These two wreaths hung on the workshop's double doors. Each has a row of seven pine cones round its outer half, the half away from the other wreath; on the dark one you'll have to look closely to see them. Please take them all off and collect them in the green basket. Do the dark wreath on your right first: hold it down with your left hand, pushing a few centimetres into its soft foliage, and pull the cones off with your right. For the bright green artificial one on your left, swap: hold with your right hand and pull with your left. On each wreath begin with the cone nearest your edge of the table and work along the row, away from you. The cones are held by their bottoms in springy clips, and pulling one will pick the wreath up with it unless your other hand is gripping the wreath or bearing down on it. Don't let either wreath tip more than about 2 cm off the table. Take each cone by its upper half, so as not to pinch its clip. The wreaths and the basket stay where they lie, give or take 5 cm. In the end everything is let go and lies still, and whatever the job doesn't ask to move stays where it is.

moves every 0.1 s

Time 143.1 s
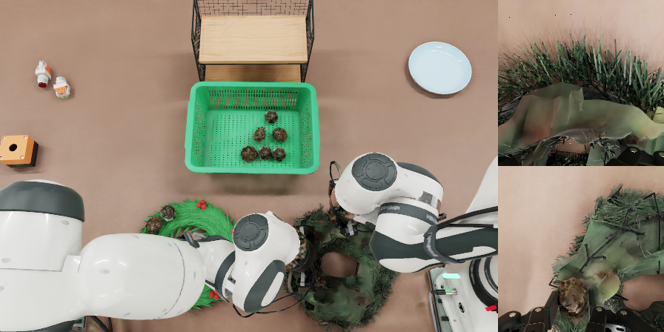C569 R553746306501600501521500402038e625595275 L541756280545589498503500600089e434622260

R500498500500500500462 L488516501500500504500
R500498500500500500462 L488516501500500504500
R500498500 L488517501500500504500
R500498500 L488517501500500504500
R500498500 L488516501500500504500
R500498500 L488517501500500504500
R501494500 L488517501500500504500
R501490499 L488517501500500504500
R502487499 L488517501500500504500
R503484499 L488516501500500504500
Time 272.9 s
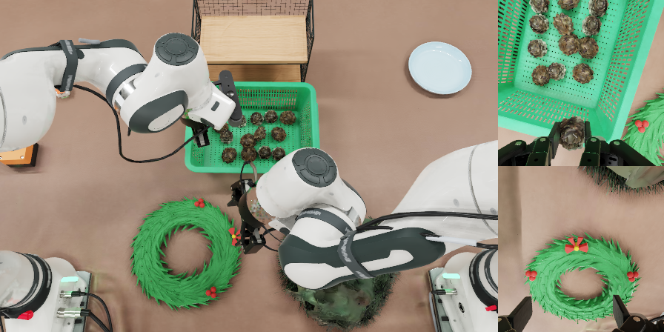C569 R490723296460591492520500402089e607599277 L470725354500600503524503403031e393598283

R516487494 L523546526498509499490
R514488495 L521550522499508499490
R514487495 L519552518499508498490
R513487495 L515550512499507498490
R513487495 L512546507498506499490e536522512
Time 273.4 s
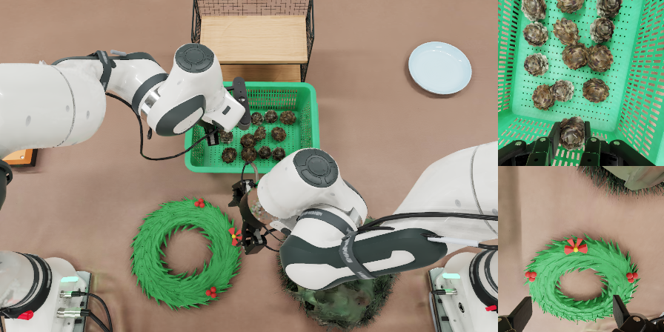C569 R490723295460591492520500402089e608599276 L475741361500600504515504401031e406605290

R513487495 L509539504498505499490e530520509
R513487495 L508528502498504499490
R513487495 L507522502499503499490
R512487496 L506519501
R509487497 L506514500
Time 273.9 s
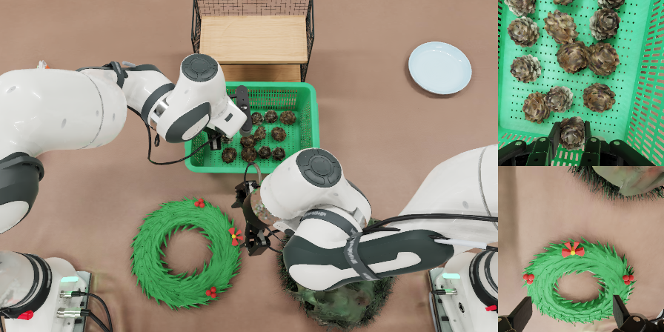C569 R493723294461592492520500402089e609598276 L475750362500600503513503401031e412609292

R506489499 L506515500
R503492500 L506515499
R500495500 L506516499
R499496501 L506514499
R498495501 L504513497498501500520
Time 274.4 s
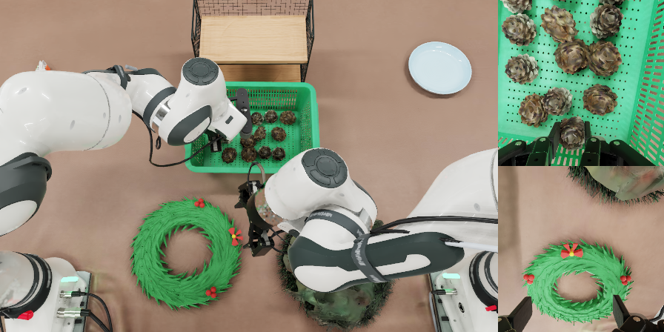C569 R494721294461592492520500402089e612597275 L475753362500600503513503401031e414610293

R498495501 L501512496497501500520
R498495501 L500511494497501501520
R498495501 L500510494497501501515
R498495501 L501508495497501500500
R498495501 L502507495497501500500
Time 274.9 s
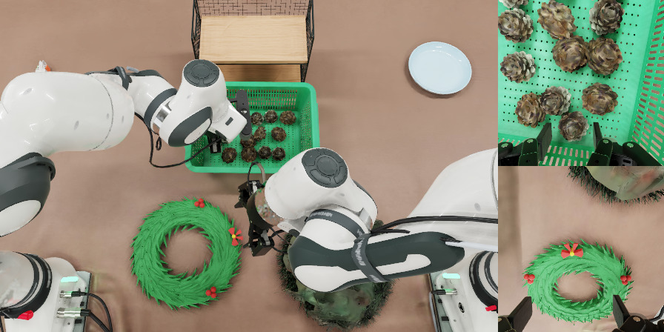C569 R494721294461592492520500402089e612597275 L475754361499600503513503401051e414611293

R498496500 L502507495497501500500
R499497500 L502506495497501500500
L502506495497501500500
L502506495497501500500
L502506495497501500500
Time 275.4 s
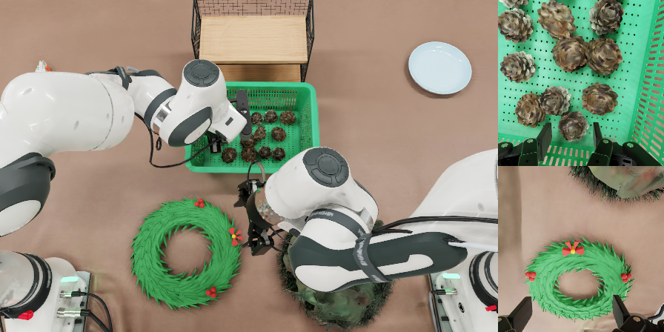C569 R494720294460591492520500402089e612597274 L475754361499600502513503401051e415611293

L502506495497501500500
L502506496
L502505498
L501503501
hold
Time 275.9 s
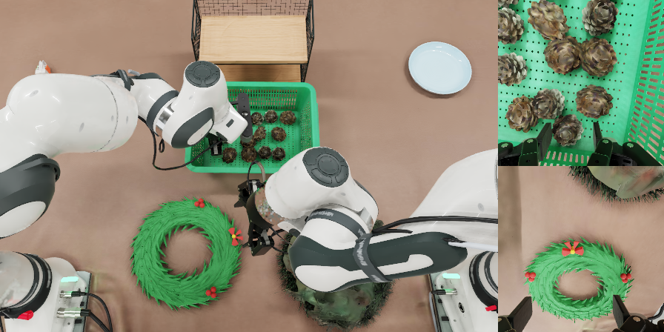C569 R494720294461592492520500402089e612597274 L475756360499600500512500401051e416612294

hold
hold
hold
L498499501
L499500501
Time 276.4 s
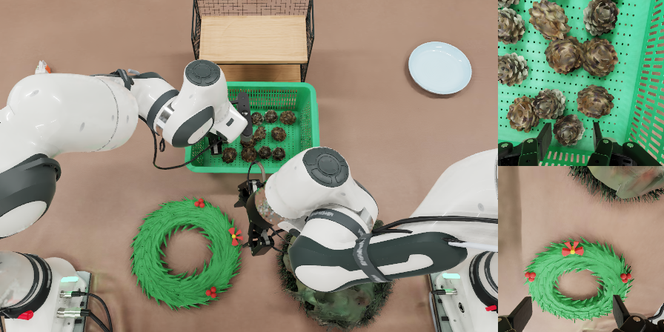C569 R494720294461592492520500402089e612597274 L475756360499600500512500401051e416612293

hold
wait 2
L500485500
L499470500
L499449500
L498431498
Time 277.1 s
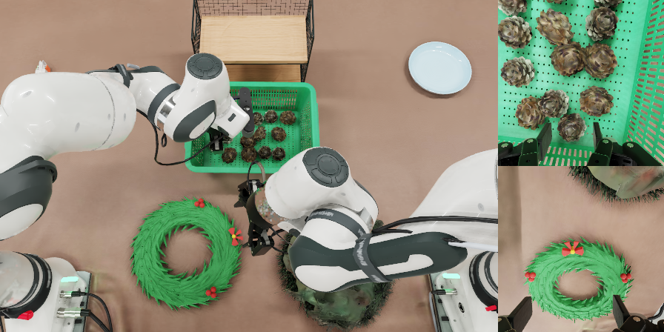C569 R494720294461592492520500402089e612597274 L477750361499600499512499401051e414610292

L492420493
L485416489
L474421481
L465429473
L459443468
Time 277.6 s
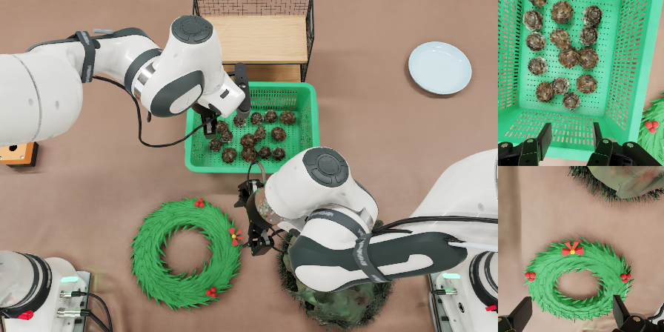C569 R494720294461592492520500402089e612597274 L474723358499600498510498401051e398600285

L457455465
L466471473
L476484483
L485493491503499501500
L489498496504499501500
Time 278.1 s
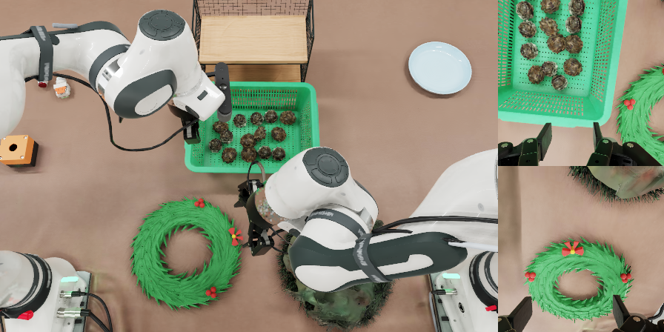C569 R494720294461592492520500402089e612597274 L466714350501600497510497401051e384595280

L492499499504499502500
L493498500504499501500
L493497501504498501500
L493497501504498501500
L493497501504498501500
L493497501504498501500
L493497501504498501500
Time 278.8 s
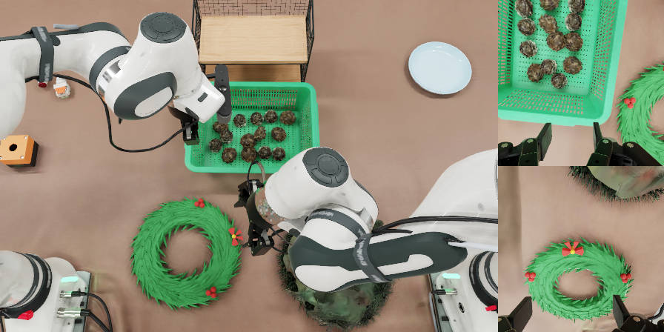C569 R494720294461592492520500402089e612597274 L466714350499600497511497401051e384595280

L494496500503499500500
L495496500503499500500
L495496500503499500500
L495496500503499500500
L495496500503499500500
L495496500503499500500
L496496499
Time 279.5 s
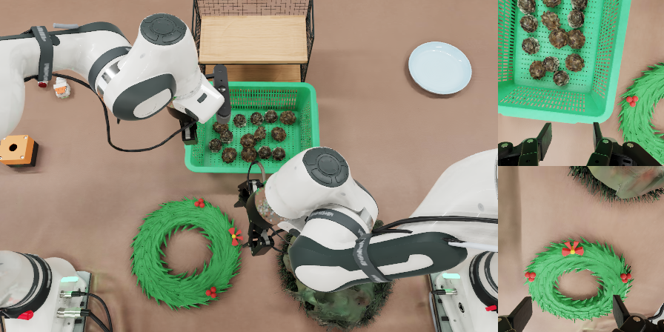C569 R494720294461592492520500402089e612597274 L465714351498600499511499401051e383595280

L498496498
L500497499
hold
hold
L502502501
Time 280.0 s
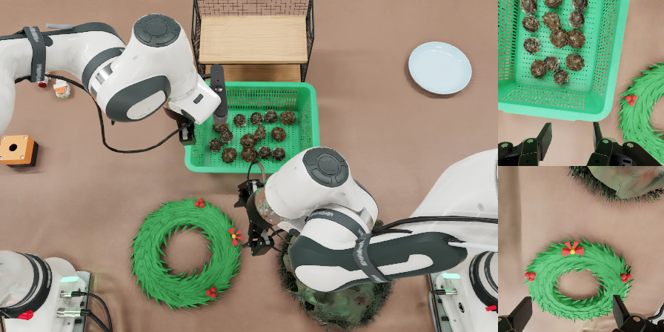C569 R494720294461592492520500402089e612597274 L464713350500600500512500401051e381595279

L502502501
L502502501
L502502501
L502502501
L502502502
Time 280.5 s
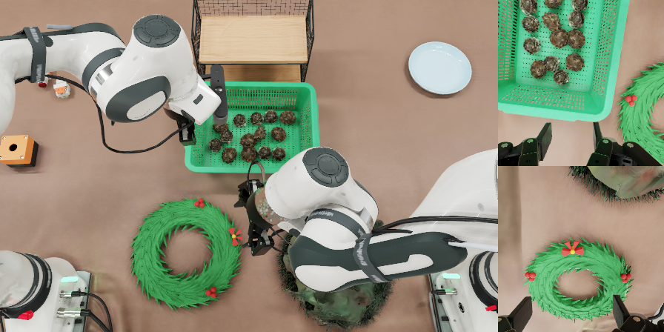C569 R494720294461592492520500402089e612597274 L464713350500600500512500401051e381595279

L502502502
L501502502
L501502502
L501502502
L501502502
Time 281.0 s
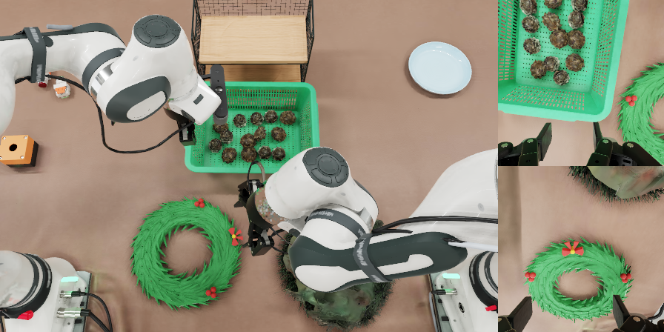C569 R494720294461592492520500402089e612597274 L464713350500600500512500401051e381595279

L501502502
L501502502
L501502502
L501502502
L501502502
L501502502
done
